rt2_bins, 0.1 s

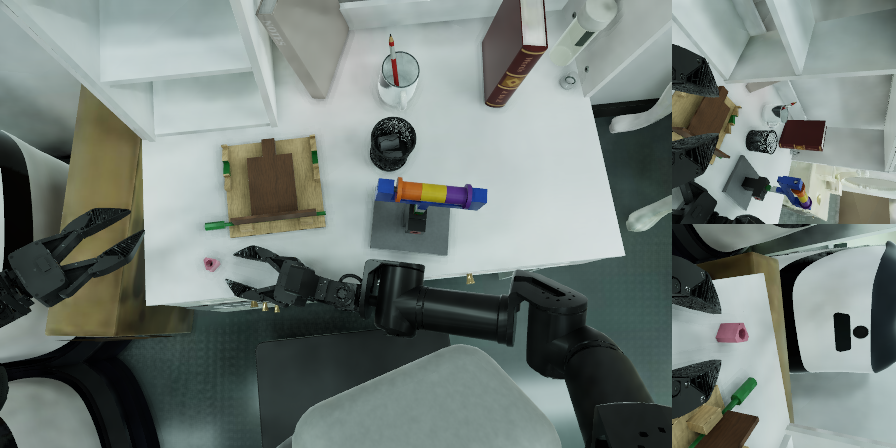R 331 234 34, 35 88 -32, 93 -36 0, 47. L 385 343 266, 51 -80 -30, -84 -54 1, 36. Camera 201 41 1003, 20 -2 -98, -10 -99 0

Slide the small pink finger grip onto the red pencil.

0 129 134 125 128 128 133 122 128 128 128 128 128 128 156
